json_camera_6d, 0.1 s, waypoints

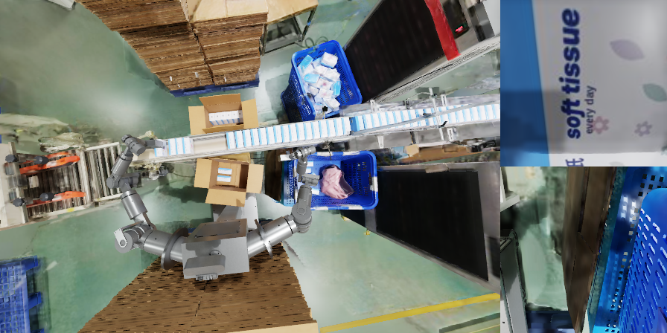R 302 -67 1224, -2 3 100, 99 -11 3, 77. L -730 -151 1152, 0 4 100, 100 -9 0, 55. Camera 1592, 0 -4 -100
{"right": {"position": [0.302, -0.067, 1.224], "rotation": [-0.107, -0.994, 0.026, 0.994, -0.106, 0.028], "gripper": 0.077}, "left": {"position": [-0.730, -0.151, 1.152], "rotation": [-0.094, -0.995, 0.038, 0.996, -0.094, 0.004], "gripper": 0.055}}

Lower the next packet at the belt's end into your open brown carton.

{"right": {"position": [0.302, -0.067, 1.224], "rotation": [-0.107, -0.994, 0.027, 0.994, -0.106, 0.027], "gripper": 0.077}, "left": {"position": [-0.730, -0.148, 1.133], "rotation": [-0.101, -0.994, 0.038, 0.995, -0.101, 0.002], "gripper": 0.047}}
